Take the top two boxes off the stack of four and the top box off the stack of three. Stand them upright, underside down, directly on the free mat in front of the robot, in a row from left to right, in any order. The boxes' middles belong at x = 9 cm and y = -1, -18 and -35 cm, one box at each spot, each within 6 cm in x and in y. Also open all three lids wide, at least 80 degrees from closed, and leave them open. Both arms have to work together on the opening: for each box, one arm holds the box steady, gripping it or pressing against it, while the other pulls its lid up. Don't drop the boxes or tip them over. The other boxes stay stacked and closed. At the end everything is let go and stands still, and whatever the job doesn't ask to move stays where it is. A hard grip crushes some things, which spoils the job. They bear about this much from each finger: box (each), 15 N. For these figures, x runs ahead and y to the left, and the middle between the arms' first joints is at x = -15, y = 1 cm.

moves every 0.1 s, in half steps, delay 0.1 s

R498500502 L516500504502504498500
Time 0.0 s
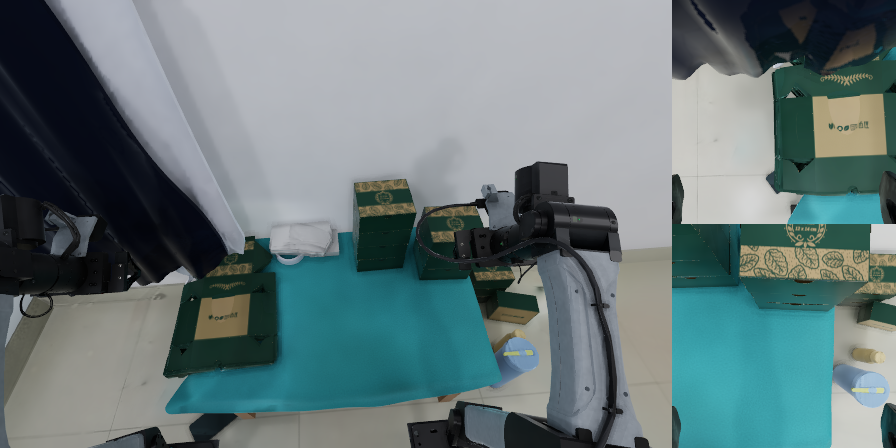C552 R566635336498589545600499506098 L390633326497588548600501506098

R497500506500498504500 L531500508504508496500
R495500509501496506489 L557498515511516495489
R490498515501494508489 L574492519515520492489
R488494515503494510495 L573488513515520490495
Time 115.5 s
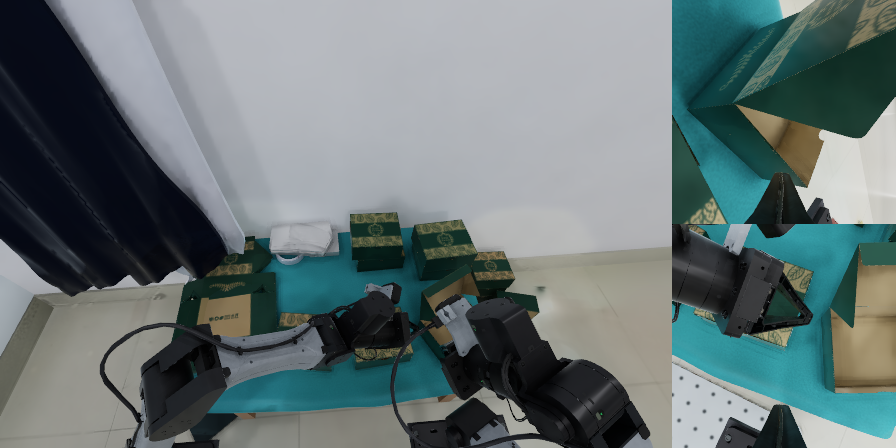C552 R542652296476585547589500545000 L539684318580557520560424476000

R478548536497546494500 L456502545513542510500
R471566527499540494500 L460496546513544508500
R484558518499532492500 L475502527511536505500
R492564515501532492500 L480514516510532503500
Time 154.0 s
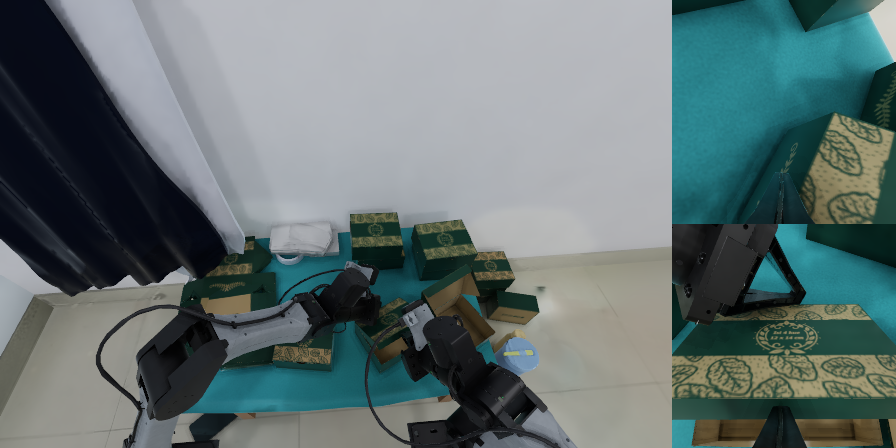C552 R531678312465570563587500549000 L523694337564567538576452456000

L508506485496508500500
L508506485496508500500
L508506485496508500500
L508506485496508500500
L505506491496508500500
L500506496496508500500
L495504505496508500500
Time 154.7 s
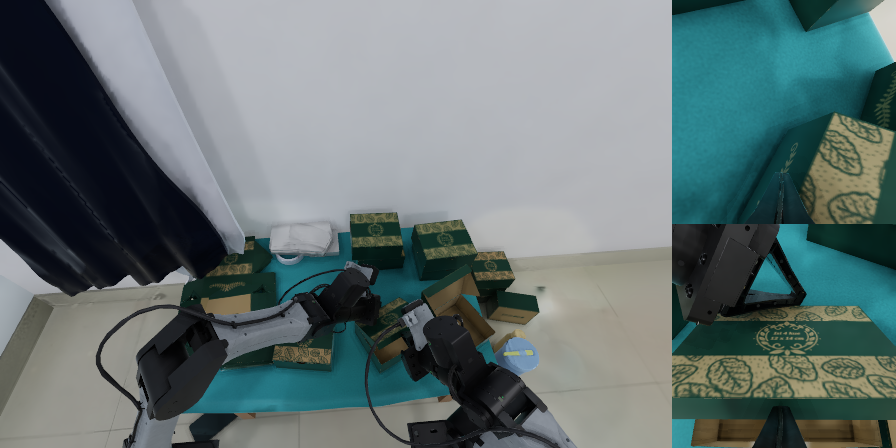C552 R531678312465569563587500549000 L523694337564567537576452456000

L488502517496506500500
R502498496 L485494524
R505496495 L486482531
R510492487 L486462531504502496500
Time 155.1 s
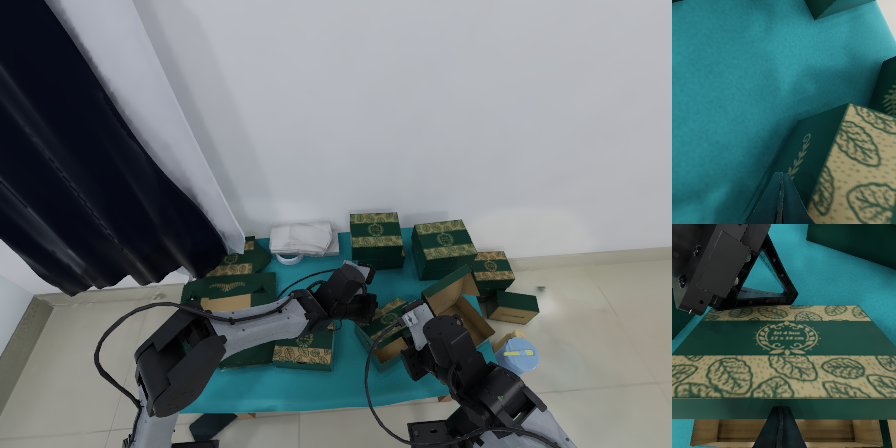C552 R531678312465570562587500549000 L519696337563571532576451457000

R513490479 L484442530509502495500
R515486478504502502500 L473424523513498489500
R514486480508502503500 L461406520516494484500
R514492486508504503500 L446398512518490480500
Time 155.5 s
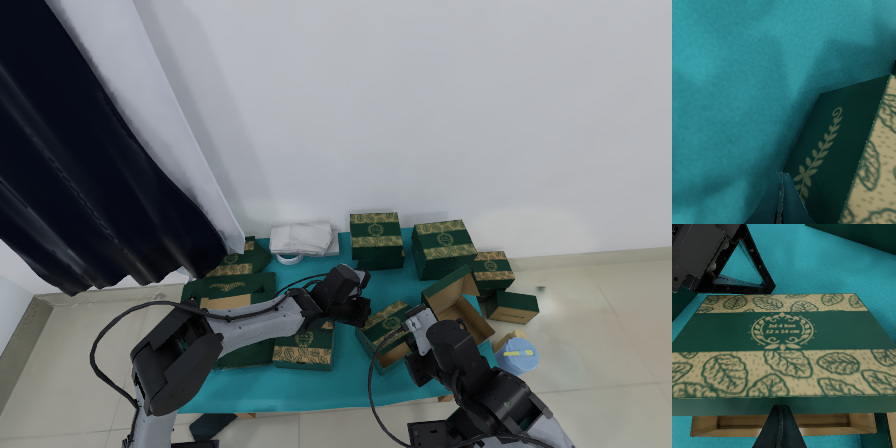C552 R534679309466571562587499549000 L514698332562575525576452457000

R511502489504504502500 L438400511521484476500
R509508489 L456400529521484476500
R509514489 L456396531521480474500
R509514489 L450394528522478470500
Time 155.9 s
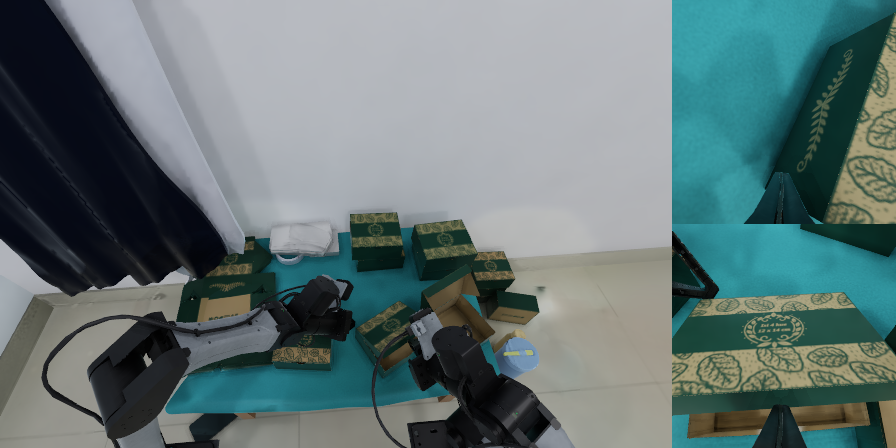C552 R535679308466569563588499548000 L504696325563574525576450458000

R509514489 L456400529521480472500
R507512491 L466404518522476470500
R507510491 L473410503520474468500
R505512491 L490416483518468466500
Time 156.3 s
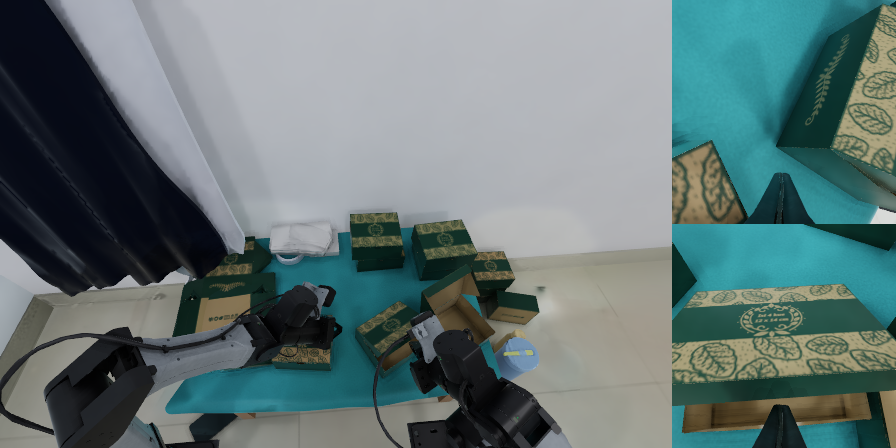C552 R536681307466569564588499548000 L496693319567568529574444462000

R505512491 L511424473516464466500
R503510492 L519430492516466470500
R503514492 L526430501514460465500
R503518490 L534430500517454460500
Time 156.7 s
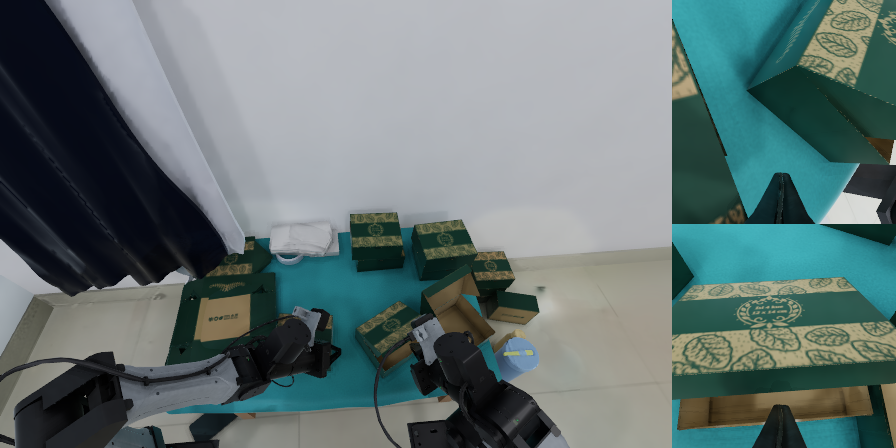C552 R536683306466570563588499548000 L497694306571563533571438466000

R503518492 L534430500515456461500
R503514492 L538438504510454463500
R503512492 L543444511510452463500
R501508494 L536450520510458467500
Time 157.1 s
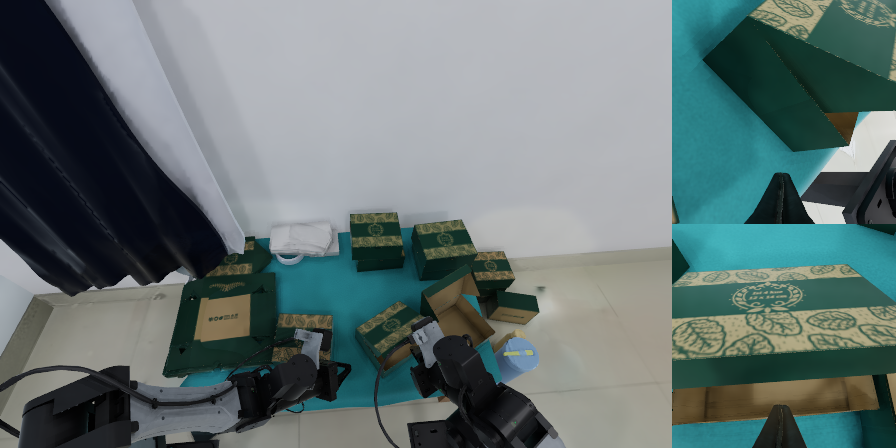C552 R537685306467570563588499548000 L504693296574553541566430471000

R501506494 L534452536509460471500
R500504496 L539446549509464473500
L545442550511468473500
R500500496 L556424553512474469500
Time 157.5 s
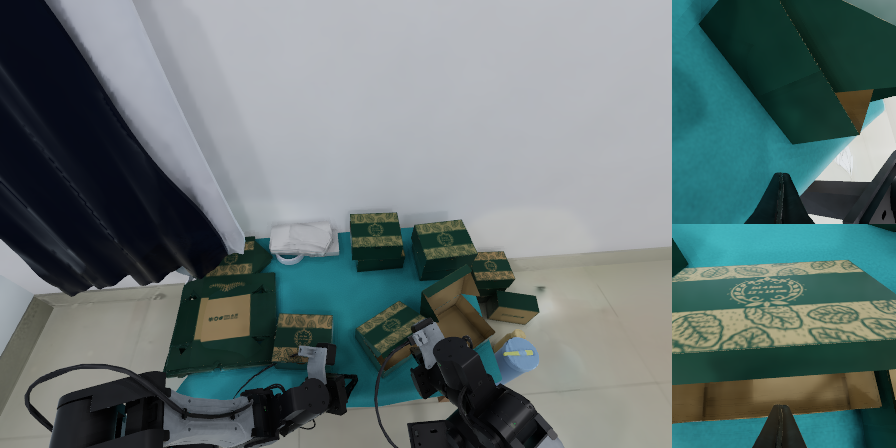C552 R537686306467570563588499548000 L506699294570554546568430478000

L556414557514476469500
L552414558513478471500
R500502496 L550416556513480471500
L544416554513482471500
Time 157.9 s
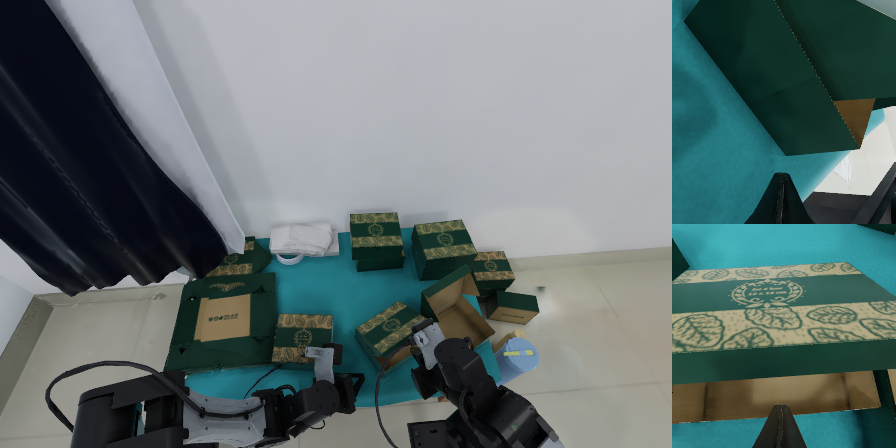C552 R537686305466569564588499547000 L510699295570553548567429479000

L544416554513482473500
L546416556513482473500
L546416556513482473500
L536420553513482475500
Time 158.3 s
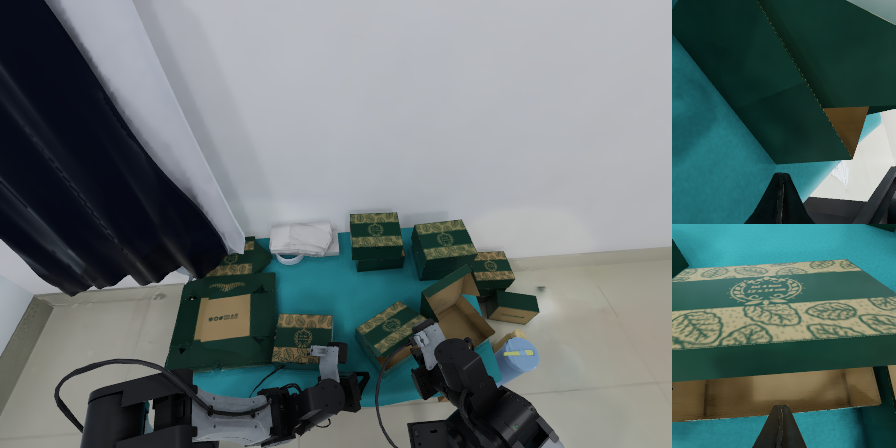C552 R537686305466569564588500547000 L513699296571552548567428479000

L532418552513482475500
L530418550513482475500
L530418550513482475500
L530418550513482475500
L530418552513482475500
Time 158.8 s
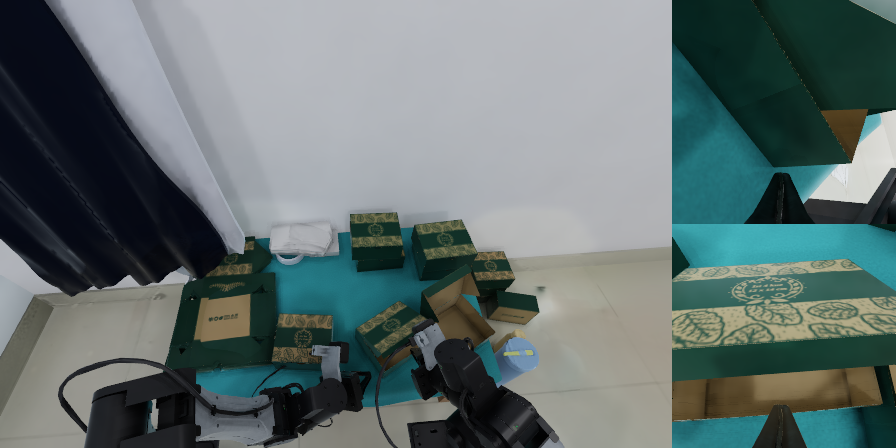C552 R537686305466569564588500547000 L514698297571551549566428479000

L523428541511486477500
L510450531508488485500
L502470520503492492500
L503478510503496494500
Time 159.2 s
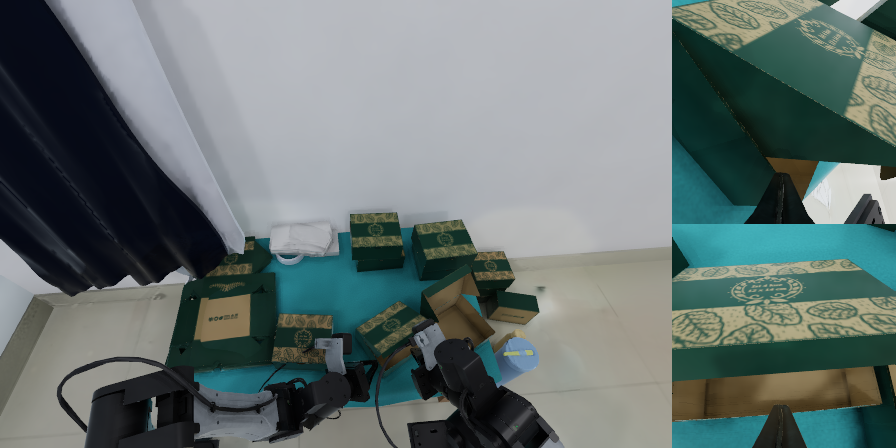C552 R537686305466569564588500547000 L517691301571543555562424480000

L504482504
L502486500
L502486500
L502490500
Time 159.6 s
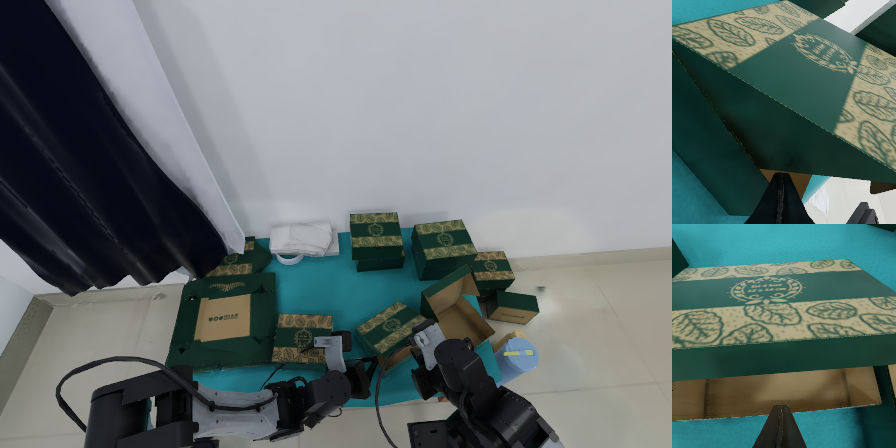C552 R537686305466569564588500547000 L517690302571542556561423480000

L502496498
hold
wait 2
R502504498500496500500 L505500493
R503508494500492500500 L508500485500498500500
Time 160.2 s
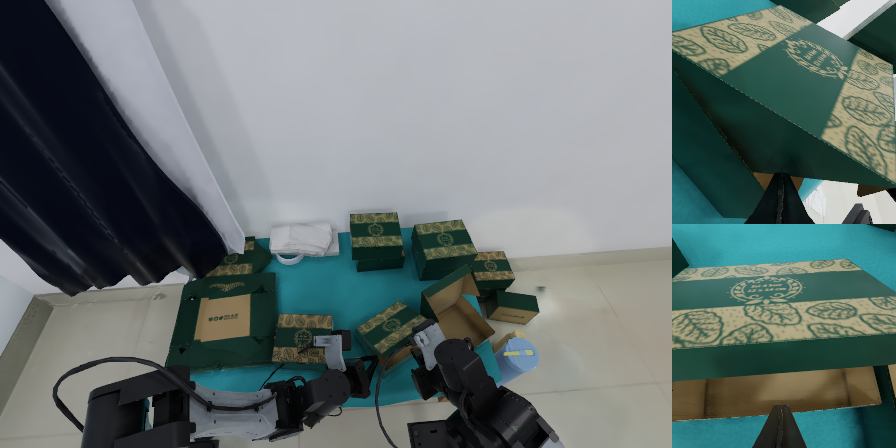C552 R537686305466569564588500547000 L517689302572541556560423480000

R503512488500488500500 L515502478498496500500
R500514486500482502500 L515506474498492500500
R493508487502484502500 L520514484498494502500
R487504490502482502500 L520522500499494506500
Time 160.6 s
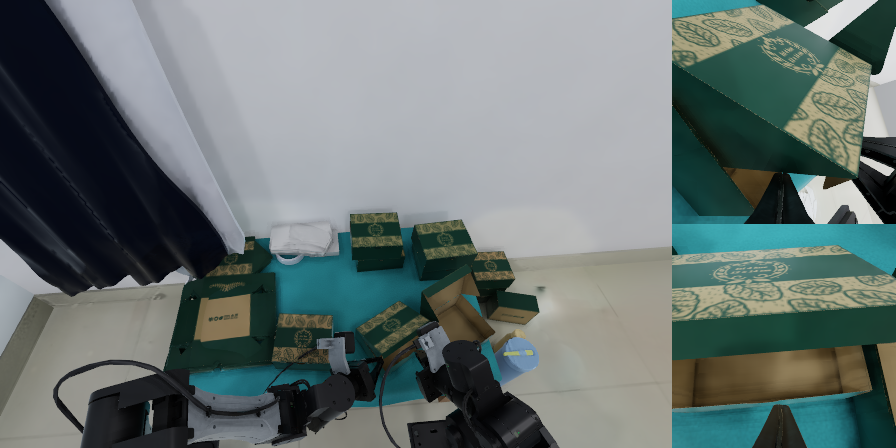C552 R540688304467569564588499547000 L521685300572538558557420480000

R487500492500486502500 L517534510499496510500
R489500495500488502500 L515544510499498512500
R491500495500492502500 L508544503497500512500
R493500495500494502500 L502542500497500512500
